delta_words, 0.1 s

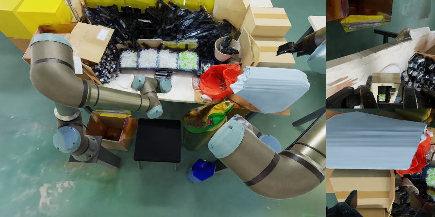R 554 548 542, 0 88 48, -100 -3 4, 88. L -190 907 603, -65 65 40, -69 -72 4, 45. Camera 972, -1 90 44, 100 1 0

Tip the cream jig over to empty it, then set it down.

L left 5 up 1 near 1 cw 2 tipleft 1 close 40
